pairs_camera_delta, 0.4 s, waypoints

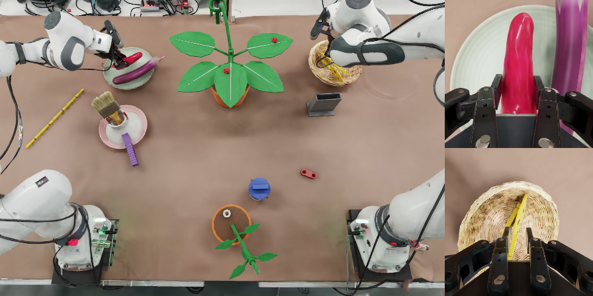R 448 -406 1127, 18 5 98, 47 -88 -4, 24. L -428 -382 1201, 35 6 94, 49 84 -24, 36. Camera 1053, -1 -35 -94

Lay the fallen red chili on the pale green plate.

R: position x=+0 y=+0 z=+0 grip=-1 | L: position x=-1 y=+4 z=+6 rotation rx=+0.7 ry=-0.3 rz=+0.8 grip=-36
